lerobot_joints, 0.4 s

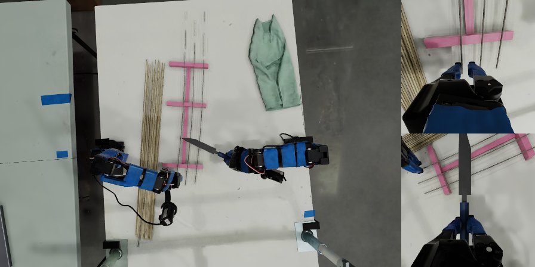R joints 0 -4 0 74 -118, -8 -76 112, -1 34 -94, 88 -44 -17, 15. L joints 19 6 12 61 16, -82 96 50, -6 -19 -98, -13 -97 19, 17. Camera 27 24 809, 6 -1 -100, -2 -100 1
{"right_j1.pos": -0.3, "right_j2.pos": -4.0, "right_j3.pos": 0.1, "right_j4.pos": 74.5, "right_j5.pos": -117.7, "right_grip.pos": 13, "left_j1.pos": 19.2, "left_j2.pos": 6.1, "left_j3.pos": 12.1, "left_j4.pos": 61.5, "left_j5.pos": 15.7, "left_grip.pos": 14}

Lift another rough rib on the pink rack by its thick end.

{"right_j1.pos": -0.3, "right_j2.pos": -4.0, "right_j3.pos": 0.1, "right_j4.pos": 74.5, "right_j5.pos": -117.7, "right_grip.pos": 0, "left_j1.pos": 19.9, "left_j2.pos": 7.8, "left_j3.pos": 10.8, "left_j4.pos": 62.6, "left_j5.pos": 16.4, "left_grip.pos": 15}
